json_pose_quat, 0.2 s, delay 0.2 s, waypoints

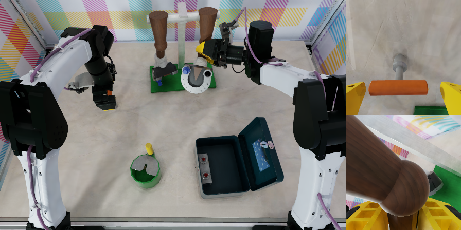R 531 -79 175, 31 94 -14, 40 -26 -88, 29. L 440 229 73, 1 0 -100, 99 15 1, 94. Camera 1 -3 701, 49 2 -87, 0 -100 -2
{"right": {"position": [0.531, -0.079, 0.175], "rotation": [0.604, -0.753, -0.060, -0.254], "gripper": 0.029}, "left": {"position": [0.440, 0.229, 0.073], "rotation": [0.003, 0.652, 0.758, 0.001], "gripper": 0.094}}

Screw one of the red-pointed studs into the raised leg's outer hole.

{"right": {"position": [0.530, -0.078, 0.176], "rotation": [0.605, -0.753, -0.058, -0.252], "gripper": 0.000}, "left": {"position": [0.437, 0.230, 0.067], "rotation": [-0.008, 0.649, 0.761, -0.003]}}
